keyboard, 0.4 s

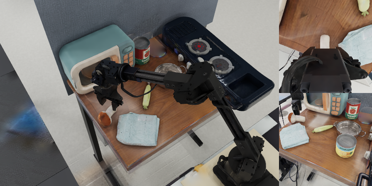R -96 727 488, 3 100 -1, 88 -3 -48, 41. Camera 790, 0 81 59, 100 0 0

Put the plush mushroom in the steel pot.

> a2 f15 w4 q1 x1
